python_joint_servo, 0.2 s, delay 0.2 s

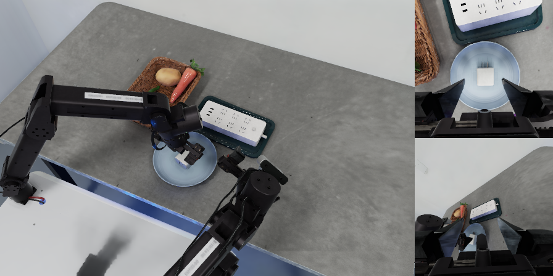R joints -21 28 30 -26 -33 25, 247 -289 204, 89 25 -37, -2 -80 -59, 76. L joints -57 126 109 -60 -11 -39, 282 -84 67, 25 -8 -97, -30 -95 0, 84. Camera -176 -359 926, 51 22 -83, 39 -92 0
right.servo_j([-0.367, 0.489, 0.520, -0.447, -0.575, 0.441])
right.gripper.move(0.076)
left.servo_j([-0.998, 2.200, 1.894, -1.049, -0.197, -0.683])
left.gripper.move(0.084)

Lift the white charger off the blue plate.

right.gripper.move(0.074)
left.servo_j([-0.997, 2.207, 1.898, -1.058, -0.200, -0.680])
left.gripper.move(0.083)
